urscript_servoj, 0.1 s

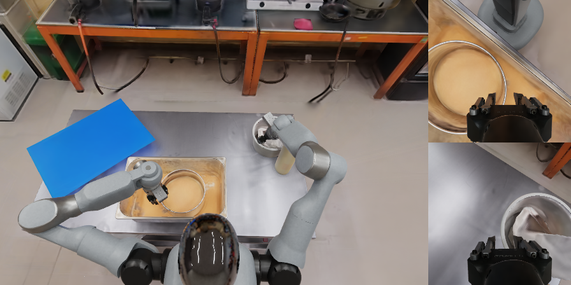R joints -114 -74 39 79 125 -25 -22, 647 -246 184, 38 15 -92, 57 -81 10, 38. L joints 115 22 -79 -130 -11 8 81, 304 246 163, 2 0 -100, -64 76 -1, 39. Camera -94 -15 1304, 54 2 -84, 2 -100 0
servoj([-1.9865, -1.2968, 0.6868, 1.3871, 2.1818, -0.4449, -0.3888]) # right
rq_move(160) # right
servoj([2.0108, 0.3768, -1.3815, -2.2703, -0.1916, 0.1470, 1.4165]) # left
rq_move(158) # left

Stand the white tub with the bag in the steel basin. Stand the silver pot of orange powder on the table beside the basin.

servoj([-2.1129, -1.3220, 0.7065, 1.2949, 2.1957, -0.4181, -0.3684]) # right
rq_move(161) # right
servoj([2.0367, 0.4199, -1.2353, -2.2761, -0.1277, 0.1651, 1.2704]) # left
rq_move(156) # left
